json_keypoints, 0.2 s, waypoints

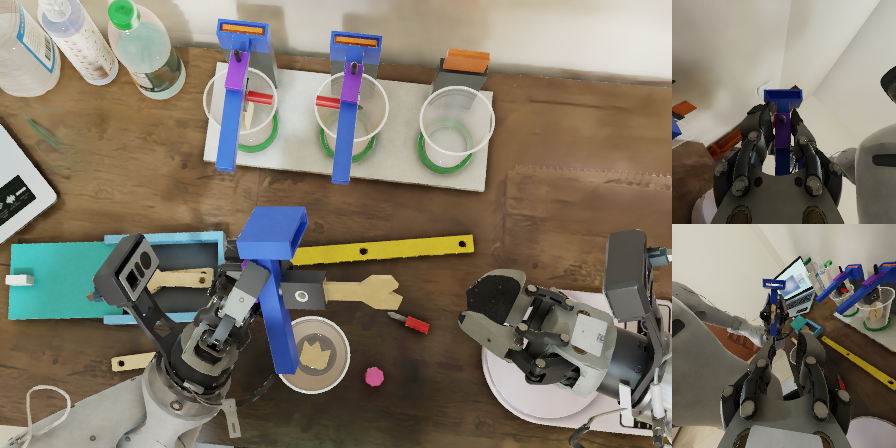R 290 -109 292, 24 97 -5, 74 -21 -63, 28. L 300 75 298, 65 -36 67, -68 12 72, 19. Camera 227 -1 1007, 16 2 -99, 14 -99 0
{"right": {"points": [261.4, -225.9, 298.0, 271.9, -104.4, 307.5, 307.6, -114.6, 277.1]}, "left": {"points": [222.6, 118.3, 218.0, 286.7, 76.9, 312.6, 313.6, 72.3, 284.1]}}

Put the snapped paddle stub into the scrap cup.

{"right": {"points": [257.2, -212.8, 303.2, 271.6, -93.3, 325.3, 305.9, -101.1, 292.3]}, "left": {"points": [222.7, 118.3, 217.9, 292.7, 74.5, 305.6, 306.4, 72.2, 291.2]}}
